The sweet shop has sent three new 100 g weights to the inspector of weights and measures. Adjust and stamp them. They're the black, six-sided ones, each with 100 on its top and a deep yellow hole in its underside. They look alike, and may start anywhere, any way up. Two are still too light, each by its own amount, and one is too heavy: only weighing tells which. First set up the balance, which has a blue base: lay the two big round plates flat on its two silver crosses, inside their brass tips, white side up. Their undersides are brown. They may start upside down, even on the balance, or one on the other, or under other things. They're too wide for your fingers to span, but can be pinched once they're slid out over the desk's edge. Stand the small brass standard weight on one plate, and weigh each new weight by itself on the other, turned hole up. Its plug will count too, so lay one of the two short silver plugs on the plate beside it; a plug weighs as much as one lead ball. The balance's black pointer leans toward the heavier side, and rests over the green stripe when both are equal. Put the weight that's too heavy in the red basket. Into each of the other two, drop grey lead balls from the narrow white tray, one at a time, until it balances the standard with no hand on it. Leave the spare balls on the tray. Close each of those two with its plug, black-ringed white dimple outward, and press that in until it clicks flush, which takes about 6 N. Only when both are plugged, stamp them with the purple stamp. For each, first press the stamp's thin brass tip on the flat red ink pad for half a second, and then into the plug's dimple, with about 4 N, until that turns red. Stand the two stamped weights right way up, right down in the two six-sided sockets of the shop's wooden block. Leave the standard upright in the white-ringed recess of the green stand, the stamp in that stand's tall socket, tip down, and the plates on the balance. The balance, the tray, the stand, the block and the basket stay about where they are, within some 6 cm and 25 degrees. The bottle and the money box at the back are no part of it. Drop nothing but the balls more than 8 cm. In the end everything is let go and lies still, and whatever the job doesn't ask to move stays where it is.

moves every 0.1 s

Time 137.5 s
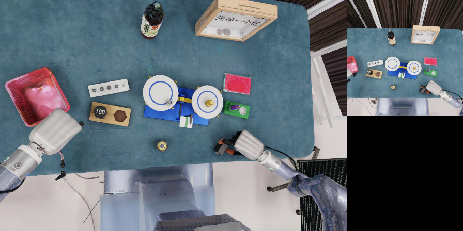C575 R608714232443580480427462556047e657637202 L471683244519596481569500572027e451621156

R497505500500501501490
R499502500500501501490
R500501500501501500460
R500500500500500500461
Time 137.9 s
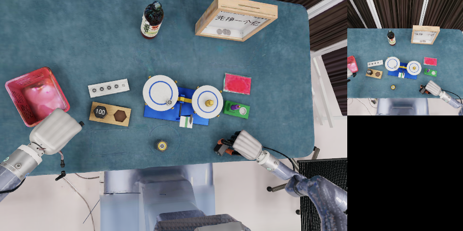C575 R608715232443580481427461557039e657638201 L471683244519596481569500572027e451621156

R500500500500500500466
R500500501500500500466
R500500500500500500465
R502490499
R504481497
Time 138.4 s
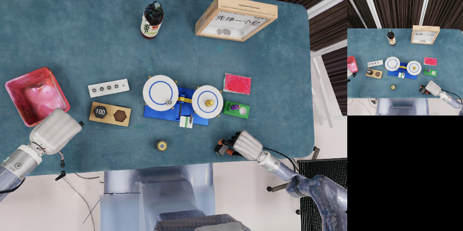C575 R608713232443580481427462557039e657637202 L471683244519596481569500572027e451621156

R503485499
R501494500
hold
hold
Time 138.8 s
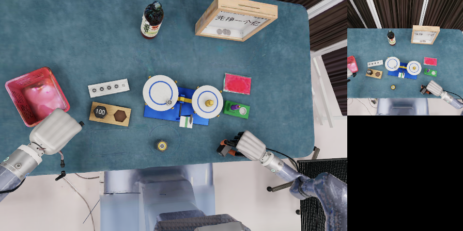C575 R608710232443580481427462557039e658633204 L471683244519596481569500572027e451621156

hold
R494496504503500497490
R489492508506500495490
R480485514509500493490
R476482518511500491490
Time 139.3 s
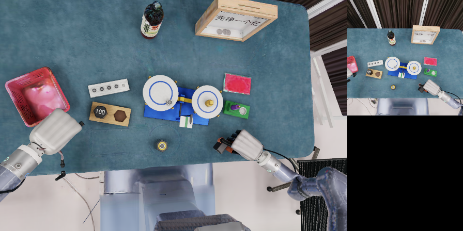C575 R603707236451587491423462552039e656629210 L471683244519596481569500572027e451621156

R482486512506499496490
R483487512507500495490
R479486517512500490490
R481488511507499495490
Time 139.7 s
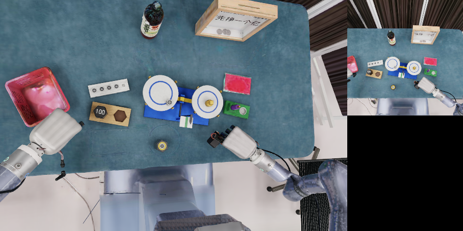C575 R595701241460592503419463546039e652622216 L471683244519596481569500572027e451621156

R484487513507500495490
R483483520512500490490
R479476525513499490490
R482476528513500490490
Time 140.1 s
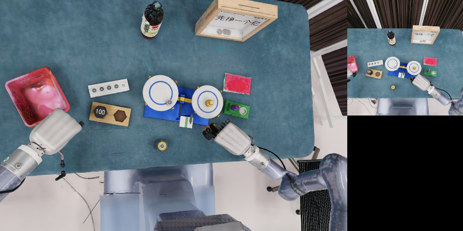C575 R588694250474594520414468539039e646616222 L471683244519596481569500572027e451621156

R484475532514500490490
R485475534514499490490
R484479533513499490490
R482483530512500491490
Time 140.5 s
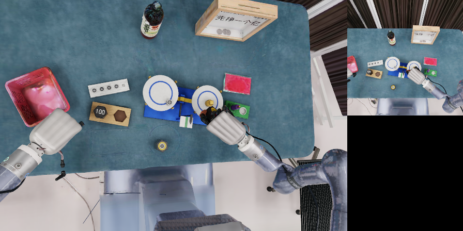C575 R582685263488591540409473533039e639609226 L471683244519596481569500572027e451621156

R485489521508500494490e491492504
R481491518508499494490e489495504
R477491521510499491490
R478492516508499494490
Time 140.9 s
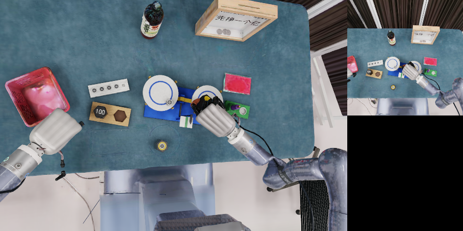C575 R574681271497586552407479529039e632606228 L471683244519596481569500572027e451621156

R474494511508499494490
R470494512511500492490
R470494508508499494490
R470496506508499494490
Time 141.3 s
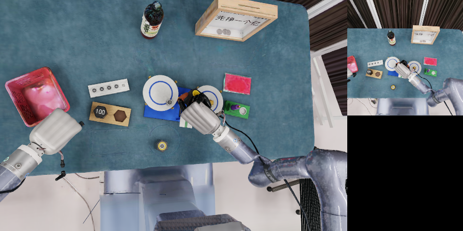C575 R564679276505577563404485526039e623607229 L471683244519596481569500572027e451621156

R467495507511499492490
R470497503508499494490
R470501503508499493490
R467503506512499491490
